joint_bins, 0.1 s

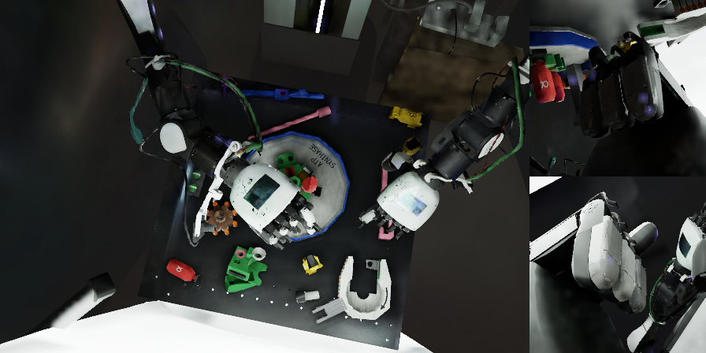R joints -10 -81 93 -50 37 -8, 550 43 232, -5 69 -72, -51 -64 -57, 35, tips 19 102 73, 20 43 78, 16 74 8, 35 72 0, 52 73 -14. L joints 38 -50 65 17 -14 21, 433 186 61, -24 -70 -67, 97 -21 -13, 90, tips 30 -127 71, 26 -12 75, 21 -72 11, 36 -69 -3, 50 -67 -14. Camera 735 22 1182, -25 -5 -97, -22 98 0

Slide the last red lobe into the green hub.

124 129 133 155 121 117 111 128 128 128 128 128 128 128 128 128 128 128 128 128 128 128 128 128 128 128 128 128 255 128 128 128 128 128 128 128 128 128 128 128 128 128 128 128
